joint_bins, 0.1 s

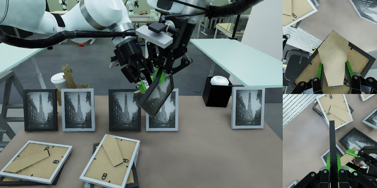R joints 26 -15 16 -110 13 106 -101, 351 -7 352, 5 25 -97, 59 78 23, 14. L joints -29 8 1 -95 -33 92 -72, 432 24 275, -41 -42 -81, 77 -63 -6, 49. Camera -68 47 565, 84 0 -54, 0 -100 0

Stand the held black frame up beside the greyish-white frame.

128 128 128 128 128 128 128 0 122 129 126 137 149 125 117 24
